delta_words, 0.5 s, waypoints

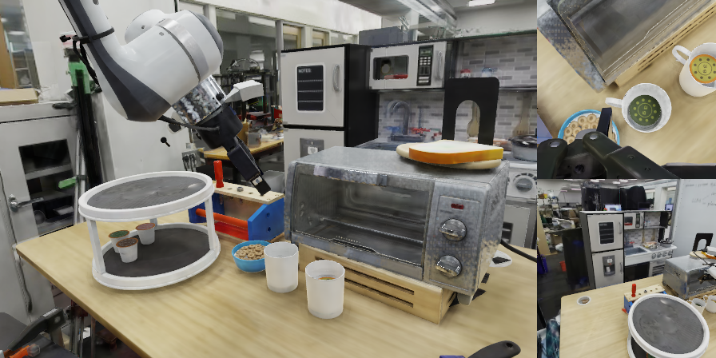R -20 202 661, 53 84 11, 16 3 -99, 89. Camera 433, -2 28 96, 100 5 0

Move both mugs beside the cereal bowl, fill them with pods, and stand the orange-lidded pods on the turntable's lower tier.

R right 1 down 3 near 6 tipnear 2 cw 1 close 1
